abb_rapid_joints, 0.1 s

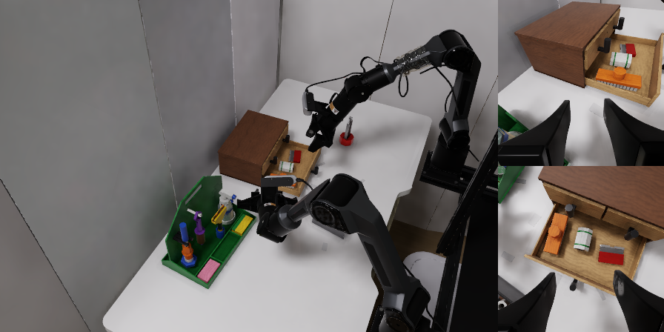R joints 25 99 -62 -2 27 -1, 377 -134 140, 43 21 -88, 45 -89 0, 63. L joints -10 126 -60 66 -48 -28, 433 74 89, 46 -78 -43, -87 -49 -3, 36. Camera 95 842 1046, 32 -63 -71, -89 -45 0
T_ROB_R: MoveAbsJ [24.7,99.3,-61.5,-2.4,27.5,-0.5], vmax, fine, tool0;
T_ROB_R: g_MoveTo 63.1;
T_ROB_L: MoveAbsJ [-10.5,125.7,-60.2,66.1,-48.3,-27.5], vmax, fine, tool0;
T_ROB_L: g_MoveTo 36.0;

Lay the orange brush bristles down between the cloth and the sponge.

T_ROB_R: g_MoveTo 63.6;
T_ROB_L: MoveAbsJ [-12.8,128.7,-66.4,74.3,-49.1,-33.5], vmax, fine, tool0;
T_ROB_L: g_MoveTo 36.4;
